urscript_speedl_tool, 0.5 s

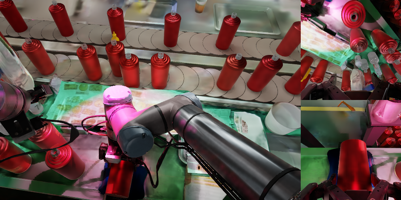R -100 699 193, -4 94 -35, -99 0 13, 87. L -350 448 303, -33 79 52, -85 -1 -53, 88. Camera 770, 0 82 57, 100 0 0

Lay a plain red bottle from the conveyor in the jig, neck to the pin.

speedl(in_tool([0.024, 0.000, -0.174, 0.00, 0.00, 0.00]), a=5) # right
rq_move(0) # right
speedl(in_tool([0.000, 0.000, 0.000, 0.00, 0.00, 0.00]), a=5) # left
rq_move(0) # left
